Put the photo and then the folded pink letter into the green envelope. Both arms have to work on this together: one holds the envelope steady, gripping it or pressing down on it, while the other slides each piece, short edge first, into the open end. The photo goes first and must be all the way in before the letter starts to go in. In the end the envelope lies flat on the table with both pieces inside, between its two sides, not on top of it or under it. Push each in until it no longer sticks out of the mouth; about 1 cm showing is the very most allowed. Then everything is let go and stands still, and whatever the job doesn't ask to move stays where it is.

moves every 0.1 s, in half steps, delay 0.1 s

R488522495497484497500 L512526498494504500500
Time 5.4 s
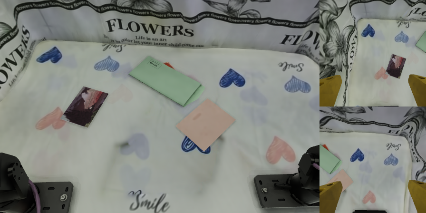C557 R589554345496588548600502503094 L414554342498588548600501502095

R476546491493466492500 L524552496489506499500
R457580484489438487495 L542594493480512498500
R441592481491416484495 L555614488477516499500
R431598480493402485494 L561622489477518501500
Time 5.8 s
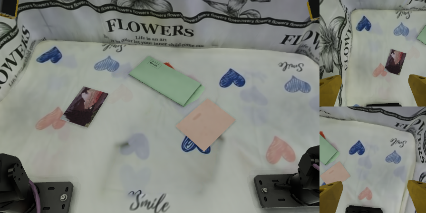C557 R586565342493592539598499520091 L418566341501592539600500496095

R427598484496394487500 L561622493478518503500
R427600484498390488495 L559622495478516503500
R428602485501388491500 L558624498478516505500
R428604485501388496495 L559632500477516505500
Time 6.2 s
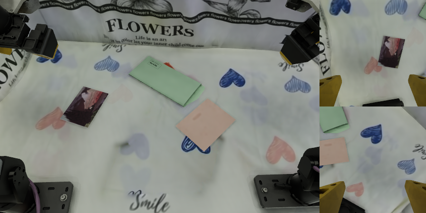C557 R576583338483595524576497565085 L429587338505597524599499484095

R428608485501386497500 L559638500475516506500
R428612485500386500495 L557638500475516508500
R427614484499386503500 L557636500476516510500
R423608483500388506495 L546620500480512511500
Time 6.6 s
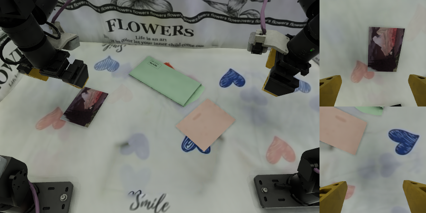C557 R566603334477597508531499595079 L439610336504600507596499472095

R420602482499388511500 L534602500484508509500
R414586475498388513495 L517570501494502506500
R409572471499390515500 L509550501
R414550467497402516500 L503528497
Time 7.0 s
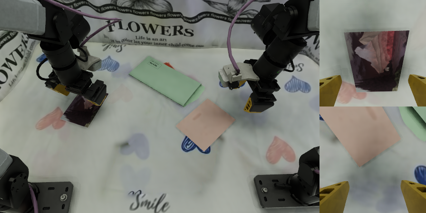C557 R554620331476597492475502597073 L445626337500600499594500466095

R424532466494416514500 L500516494
R443514474494440513500 L499510490
R457504483495456510500 L498508486492500502500
R474498485494474508500 L496508482492500502500
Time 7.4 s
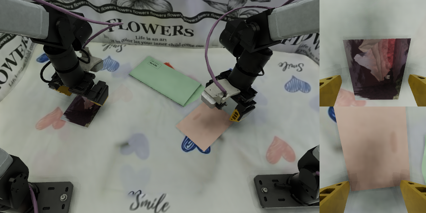C557 R544626328478596481439501579072 L446628338500600503594500467095

R484496484492484507500 L496508480490500503500
R493494483491492505500 L496506482492500502500
R493494485490494503500 L497504484492500502500
R493494485490496503500 L496502489
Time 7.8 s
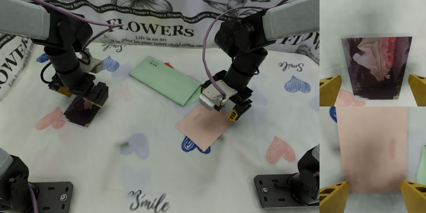C557 R542627328478596481433499574072 L445628337500600501594500466095

R493494485490498503500 L498502492
R496494482490498503500 L499502496
R499496484492498501500
R500498487494500500500
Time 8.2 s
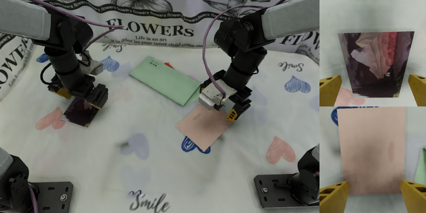C557 R541626327476595479432499573072 L445629336499600499594500466095

R500500494
hold
hold
hold
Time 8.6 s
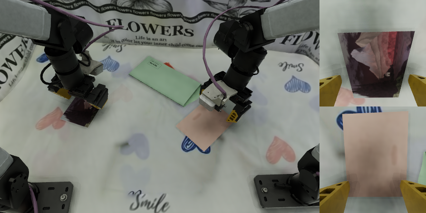C557 R541626326476594476431501573072 L445629336499600498594500467095

hold
R497510499498500501500 L502504499
R495520497497500503500 L504506499
R495530497 L504510499
R496534501 L503514501
R498532501 L502512506
R498530501 L502512508
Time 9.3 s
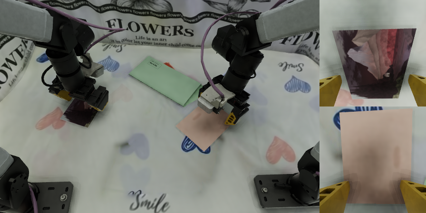C557 R541629325476594474432503573072 L445630335499600497594500466095

R499520503 L502510508
R500516500 L502510508
R504514499 L502508506
R506514498 L502508508
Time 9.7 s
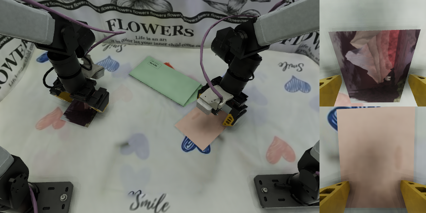C557 R540631326474593475432501573072 L445632335499600497594500467095

R525514498501510497500 L502506506
R542514501501520497500 L502506506
R575514503501538496500 L502506506
R602514509502550493500 L502506506
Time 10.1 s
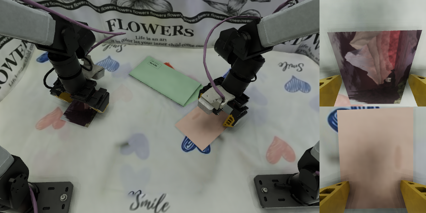C557 R541631325470592475435500576072 L445632335499600497594500467095

R619514518503558491500 L502506506504502499488
R623514521505560488500 L502506506504502499488
R622514526504560486500 L501506504502502499492
R621514528503558484500 L501506502502502499495
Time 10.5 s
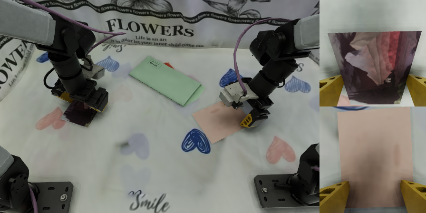C557 R556631327461591484462500592072 L445632335499600498594501467088

R620514533501558485500 L501506502502502499495
R621514535501560483500 L501506502502502499495
R618514540499560484500 L501506502502502499505
R618514546499560484500 L501506502
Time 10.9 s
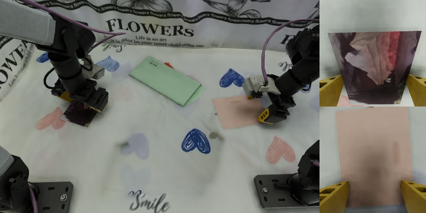C557 R572631332458591497493500600072 L445632335499600498594501467088

R611514550497558484500 L501506502
R606514548495556485500 L501506502
R586514539496546487500 L501506502
R572514529496538487500 L501506502
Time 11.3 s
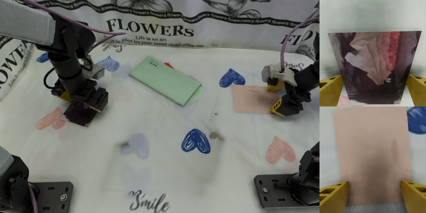C557 R586631340460591508521500598072 L445632335499600498594501467088

R554514516494528487500 L501506502
R544514511494522487500 L501506502
R535514505494516487500 L501506502
R532514500494512489500 L501506502
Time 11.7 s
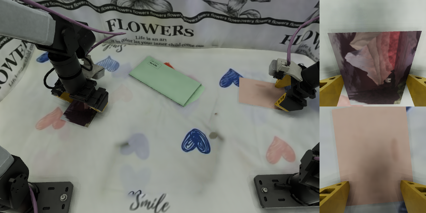C557 R591631344461591513532500595072 L445632335499600498594501467088

R528514497494510489500 L501506502
R528514495494508489500 L501506502
R526514496494508489500 L501506502
R526514496494508489500 L501506502
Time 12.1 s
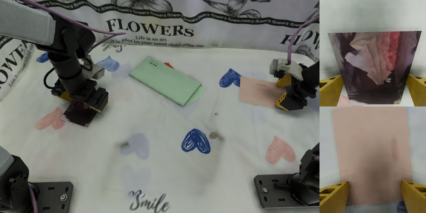C557 R592631344461591513534500594072 L445632335499600498594501467088

R523514495494506489500 L501504502
R521514493494506489500 L501506502
R521514493494504489500 L501506502
R511502496494504489500 L501500502
R502490499494504489500 L501496502
R502478499494504489500 L528492489502512499500
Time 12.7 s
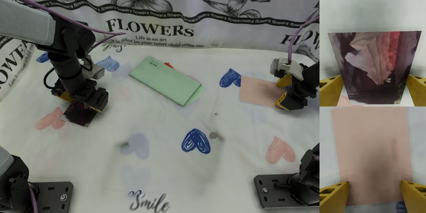C557 R592631345462592514535501594072 L445632335499600498594501467088

R504466499495504491500 L558488477501524497500
R499462492498508492495 L590488460501538497500
R492458490499512492495 L604490452501544497500
R477450482501522491490 L605490449501544497500
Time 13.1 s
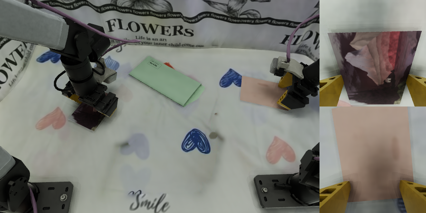C557 R593629344466593511538503593069 L455632332497600499588502453088

R463446470499532492492 L607488453501544497500
R458454461496536495490 L606488457501544497500
R459460465497536497494 L612488464501546497500
R470476472497532497494 L612490464499550498500
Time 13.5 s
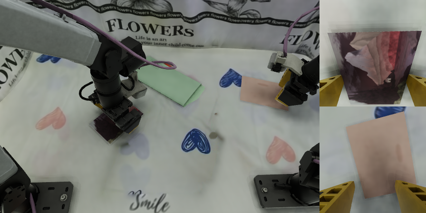C557 R587622340471595515548501587056 L472632323497600500572502430088

R476488476499526498500 L613488466499552498500
R487492485501518497500 L608490465497556499500
R494492496503512497500 L603488467497558499500
R500490506506506498500 L596490471497556499500
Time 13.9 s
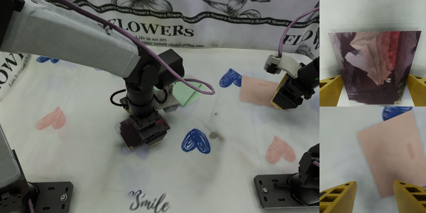C557 R583621336473595514558504581052 L491632317498600501550502413088

R501488508508502498500 L588488472498556501500
R501488508508500498500 L583488477497554499500
R501488508508500498500 L577488477498554501500
R500490506508500498500 L570488482498552501500
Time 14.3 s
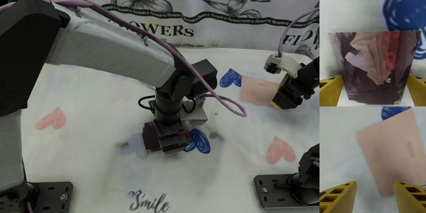C557 R584621336474595515559504580052 L506632312498600501524502403088

R500492506506500498500 L567488485498552501500
L561488489496552501500
L558488490496552501500
L556488490496552501500
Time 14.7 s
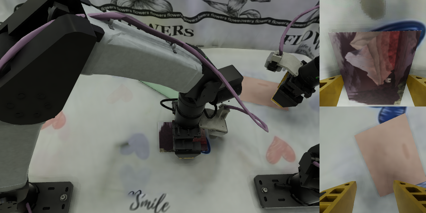C557 R584620337475595518560501580052 L518632310499600502500502400088

L551488490496550501500
L549488490497550503500
L546488492497550503500
L542488493497550503500
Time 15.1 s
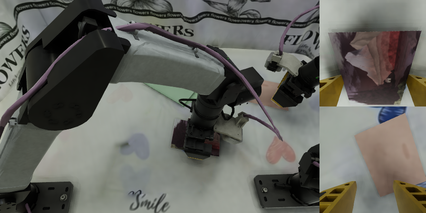C557 R584620337475595518560501580052 L527632310499600502478502403088

L538488494497548503500
L535490497497548503500
L534490500497546503500
L527492500497542503500
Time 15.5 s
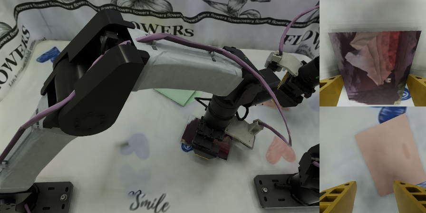C557 R584620337475595518560501580052 L534632310499600502457501410088

L520494498497538503500
L509498495497528503500
L503500495497518503500
L500500494497512503500
